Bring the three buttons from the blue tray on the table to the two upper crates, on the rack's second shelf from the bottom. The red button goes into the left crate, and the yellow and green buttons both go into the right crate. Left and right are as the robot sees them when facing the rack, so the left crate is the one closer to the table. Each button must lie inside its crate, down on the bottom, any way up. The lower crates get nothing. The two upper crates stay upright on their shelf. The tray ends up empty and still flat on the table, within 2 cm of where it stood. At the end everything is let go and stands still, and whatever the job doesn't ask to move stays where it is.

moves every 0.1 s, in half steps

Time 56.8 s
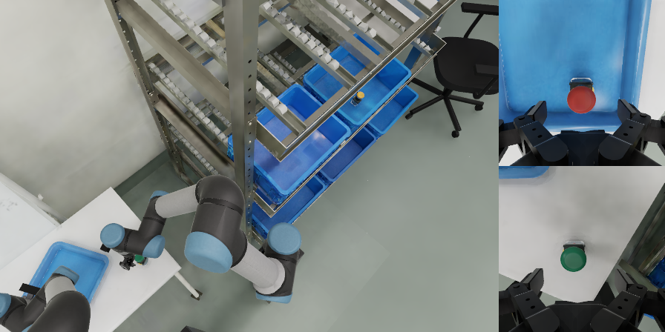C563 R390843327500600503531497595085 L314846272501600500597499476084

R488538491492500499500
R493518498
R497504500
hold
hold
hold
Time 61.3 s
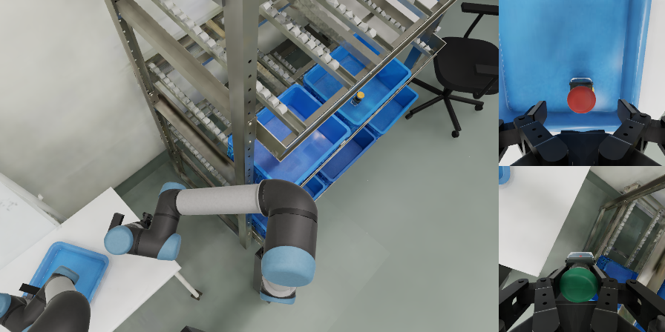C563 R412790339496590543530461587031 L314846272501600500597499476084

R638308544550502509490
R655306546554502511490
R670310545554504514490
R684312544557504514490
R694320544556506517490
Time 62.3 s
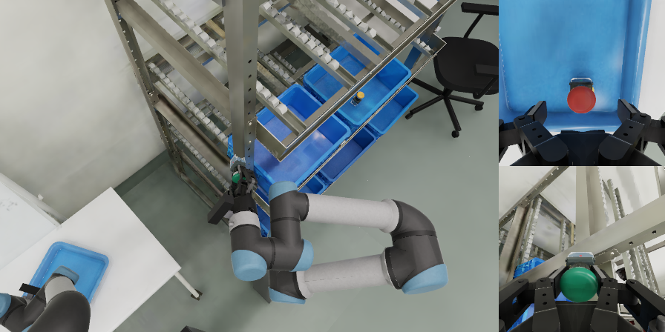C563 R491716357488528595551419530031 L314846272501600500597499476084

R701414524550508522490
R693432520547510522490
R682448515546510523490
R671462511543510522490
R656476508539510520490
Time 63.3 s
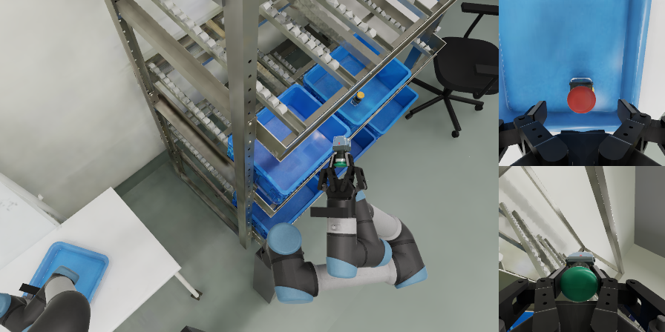C563 R563699361503465594574438474031 L314846272501600500597499476084

R549506498512504509490
R530504499509504505490
R513502500
R504502499
hold
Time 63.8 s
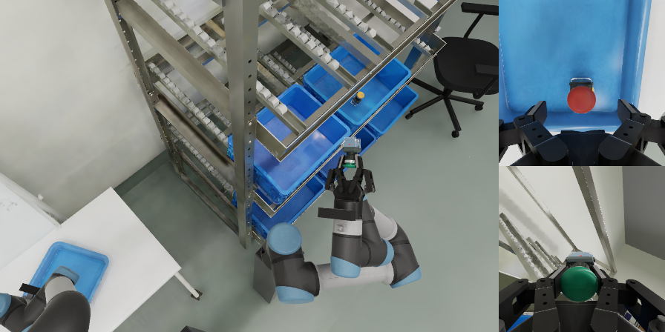C563 R568700361506460592576442470031 L314846272501600500597499476084

hold
hold
hold
R507498502500498503490
R522486508499496511490
R549472518497492522490
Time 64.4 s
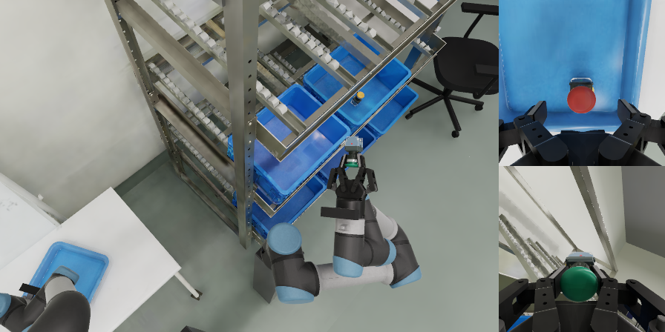C563 R570699362507461592578445471031 L314846272501600500597499476084

R576456529496490534490
R602446540494486545490
R626440554493482556490
R648440570493480566490
R666446589491478576490
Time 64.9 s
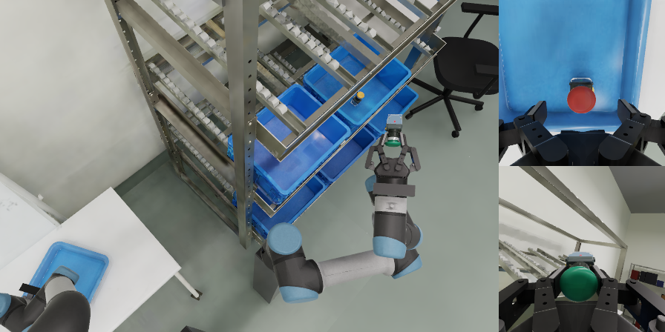C563 R597687373510469595597481484031 L314846272501600500597499476084

R679456609487478581490
R690470631483476589490
R692490652480476594490
R691514673476476600490
R683540692472478601490
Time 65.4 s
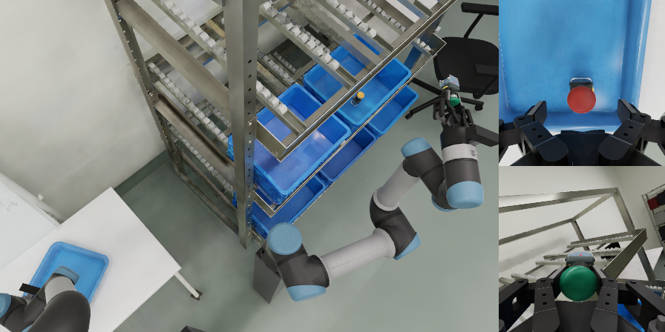C563 R637684402508488599590543498031 L314846272501600500597499476084

R669568711469478603490
R649596724464480604490
R624622731459482603490
R594644734453486602490
R561664729449488598490
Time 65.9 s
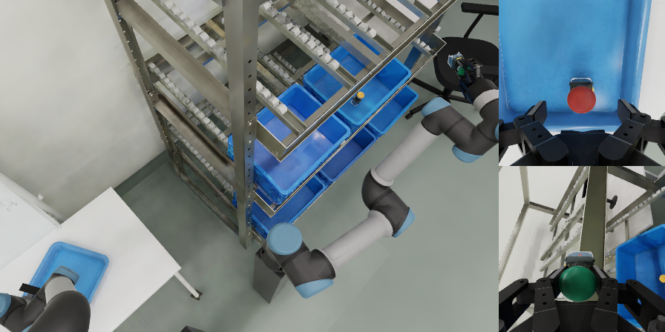C563 R672713458487522597523596482031 L314846272501600500597499476084

R530680720446490593490
R501692707442490588490
R473694691441492584490
R449694669439494578490
R431688645440496570490
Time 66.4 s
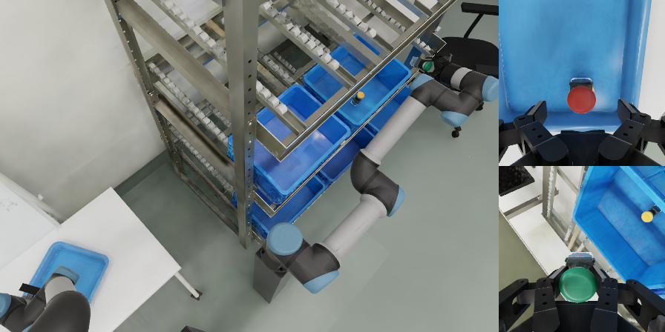C563 R670758502458545579465572440031 L314846272501600500597499476084

R418680622440496562490
R411666600443496554490
R407648580447496546490
R411628559451498538490
R419606543456498532490
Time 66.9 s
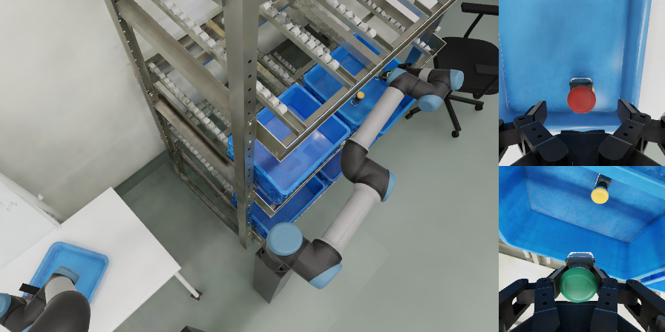C563 R650796521436554555447522418031 L314846272501600500597499476084

R432582530466498524490
R448556521475498517490
R467528513486500508490
R484506505494500505490
R494494502
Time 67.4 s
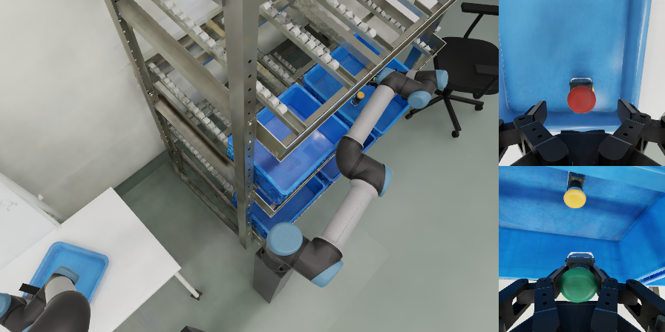C563 R641807525430555547446503416031 L314846272501600500597499476084

R498494501
R500490500
R500490500
R500492500
hold
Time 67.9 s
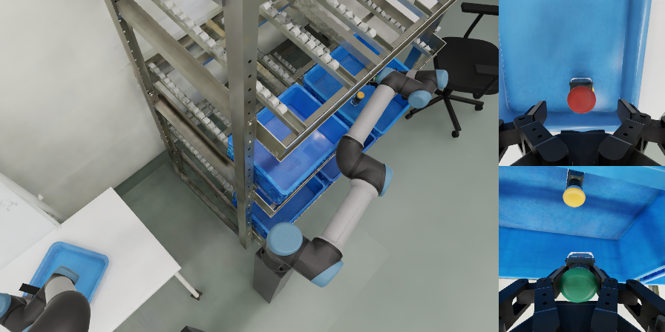C563 R641807525430554546446503416031 L314846272501600500597499476084

R495504504498500497490
R479522512491498492490
R457550523481494482490
R439580532472492474490
R427596537466490463490
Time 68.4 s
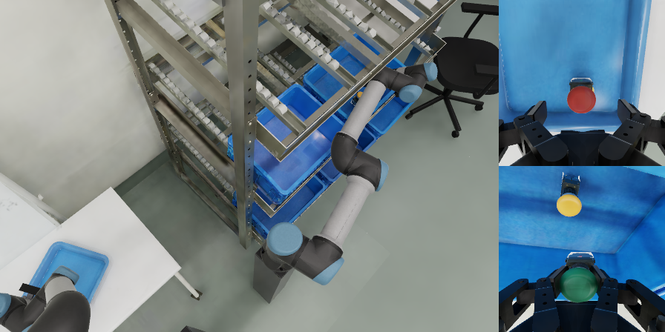C563 R634815529436568537450499414031 L314846272501600500597499476084

R424598539464492457490
R422600540463492453490
R428594541466494450490
R435584538471494449490
R444570536475496451490
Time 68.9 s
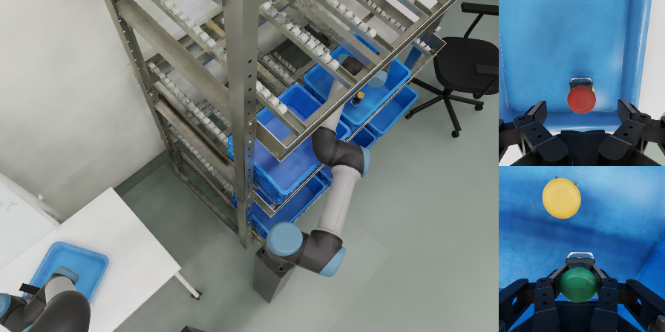C563 R618834538466593513453495412031 L314846272501600500597499476084

R455554530481498459490
R466538524487498467490
R479520516494498479490
R491514507497500490490
R497510502
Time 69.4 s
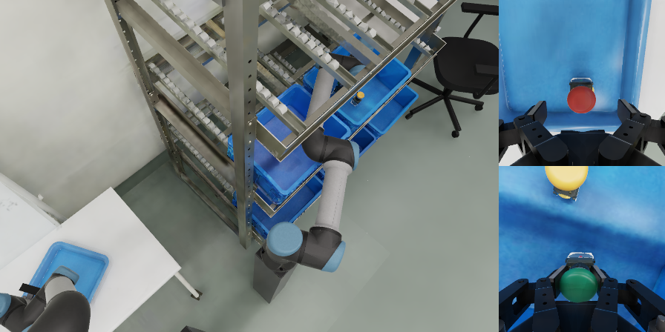C563 R612839542485599506453498412031 L314846272501600500597499476084

R500510500
R499510498
R499508498
R499508498
R500508500
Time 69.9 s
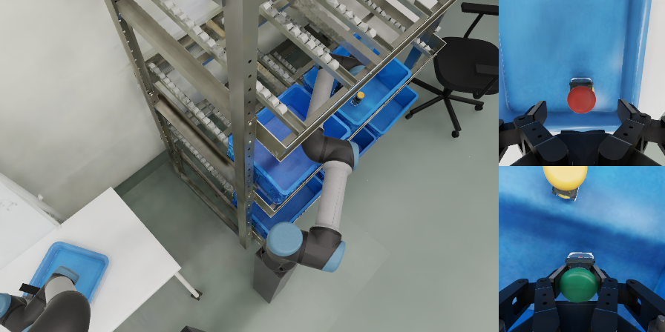C563 R612840542485599505453498412031 L314846272501600500597499476084

R500504500
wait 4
R498502501
R498504501
R498506501
R500508500
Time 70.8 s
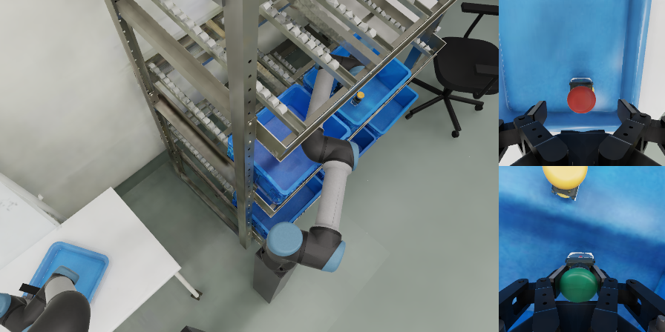C563 R612841542485599505453498412031 L314846272501600500597499476084

R500508500
R500506500
R500506500
R498508501
R498510501
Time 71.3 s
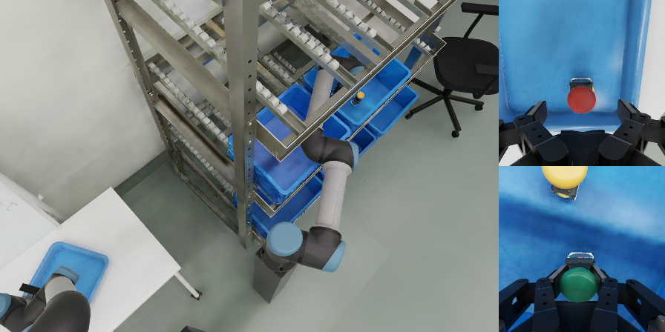C563 R612841542485599505453498412031 L314846272501600500597499476084

R498510501
R500508500
R500508500
R500508500
R500510500
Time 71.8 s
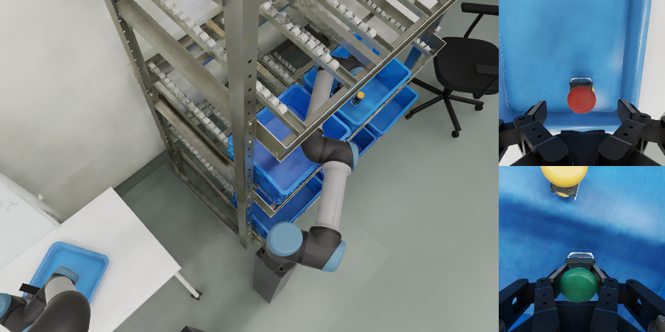C563 R612842542485599505453498412031 L314846272501600500597499476084

R500508500
R500500500
hold
hold
hold
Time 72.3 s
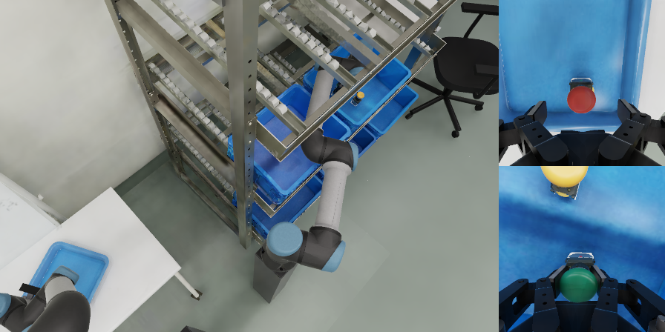C563 R612842542485599505453498412031 L314846272501600500597499476084

hold
R500500500500500500535
R500500500500500500535
R500500500500500500535
R500500500500500500526
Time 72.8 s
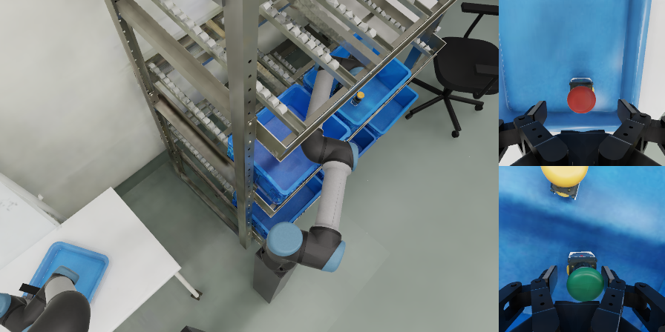C563 R612842542485599505453498412059 L314846272501600500597499476084

R500500500500500500513
hold
hold
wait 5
R513474490504500512519
R526448482507500522519
